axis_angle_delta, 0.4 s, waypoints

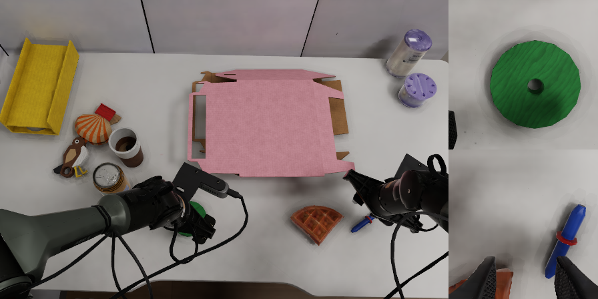R 235 -296 77, 17 5 -98, -60 -79 -14, 37. L 210 85 69, 15 -7 -99, -48 -88 -1, 95. Camera 10 5 863, 40 -1 -91, 0 -100 1

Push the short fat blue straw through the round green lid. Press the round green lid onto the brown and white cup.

right position: -0.2 -2.5 -1.0; rotation: 0.06 0.56 -0.83 13.0; gripper: 3.1
left position: 0.1 -0.2 0.0; rotation: -0.82 -0.23 -0.52 0.4; gripper: 9.6
